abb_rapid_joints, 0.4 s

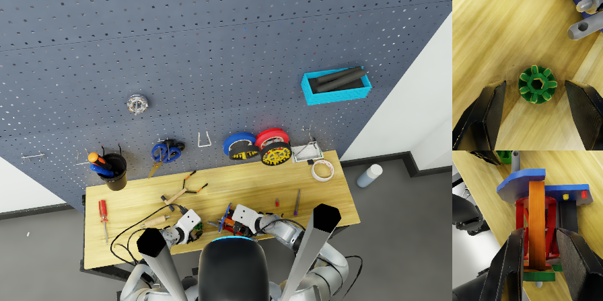R joints -37 -44 52 -6 32 35 18, 242 -43 81, 25 59 -77, 92 -40 -1, 26. L joints -19 35 -31 16 -13 19 -26, 254 100 19, 41 -50 -76, -76 -65 2, 50. Camera 6 17 1128, 43 -3 -90, -4 -100 1
T_ROB_R: MoveAbsJ [-37.0,-43.6,52.0,-6.4,31.8,35.3,17.7], vmax, fine, tool0;
T_ROB_R: g_MoveTo 26.0;
T_ROB_L: MoveAbsJ [-18.8,35.3,-31.5,15.9,-13.1,19.3,-25.8], vmax, fine, tool0;
T_ROB_L: g_MoveTo 49.7;

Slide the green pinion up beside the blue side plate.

T_ROB_R: MoveAbsJ [-36.1,-46.7,50.4,-10.3,33.9,36.9,18.1], vmax, fine, tool0;
T_ROB_R: g_MoveTo 26.4;
T_ROB_L: MoveAbsJ [-19.4,34.7,-32.2,17.7,-12.3,18.1,-25.9], vmax, fine, tool0;
T_ROB_L: g_MoveTo 50.1;
